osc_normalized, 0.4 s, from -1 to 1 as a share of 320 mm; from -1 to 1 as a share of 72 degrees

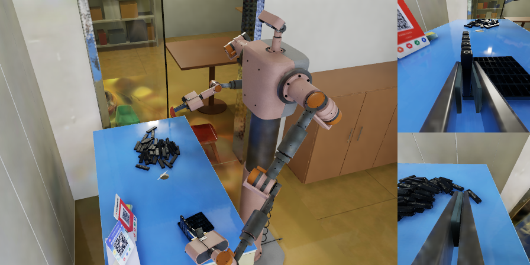R 376 -415 139, 94 1 -34, 1 -100 2, 0. L 563 425 58, 22 -93 -30, -97 -23 -1, 9. Camera 825 1243 1141, -28 -78 -56, -94 34 0

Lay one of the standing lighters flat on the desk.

[0.000, 0.000, 0.000, 0.000, 0.000, 0.000, 1.00, -0.014, -0.010, -0.004, -0.003, 0.001, 0.000, 1.00]
